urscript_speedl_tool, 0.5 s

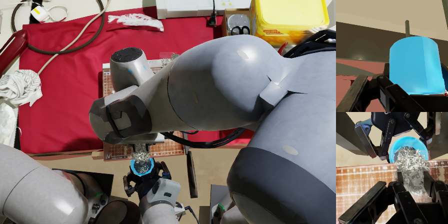R -82 846 169, 2 91 -41, -100 0 -4, 35. L -83 918 128, -27 66 70, -93 0 -36, 72. Camera 907, 0 95 32, 100 0 0

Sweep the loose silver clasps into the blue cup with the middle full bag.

speedl(in_tool([-0.043, -0.020, -0.108, 0.01, 0.00, -0.01]), a=5) # right
rq_move(255) # right
speedl(in_tool([0.001, 0.001, -0.001, 0.00, 0.01, 0.00]), a=5) # left
rq_move(164) # left
